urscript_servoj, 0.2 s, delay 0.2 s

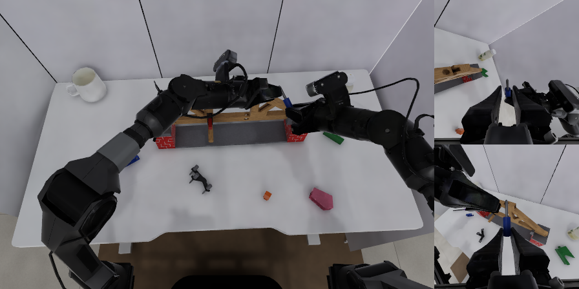R joints 15 77 -63 39 40 -39, 346 -139 298, 57 55 -61, 57 -80 -19, 13. L joints -34 106 -93 -70 40 15, 377 -88 322, 27 -90 -34, -28 -41 87, 20. Camera -5 23 834, 44 2 -90, 1 -100 -2
servoj([0.2600, 1.3422, -1.1019, 0.6840, 0.6910, -0.6836]) # right
rq_move(221) # right
servoj([-0.5903, 1.8509, -1.6171, -1.2289, 0.6925, 0.2620]) # left
rq_move(203) # left

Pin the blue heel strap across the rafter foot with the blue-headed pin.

rq_move(255) # right
servoj([-0.6129, 1.9021, -1.6652, -1.2433, 0.6792, 0.2393]) # left
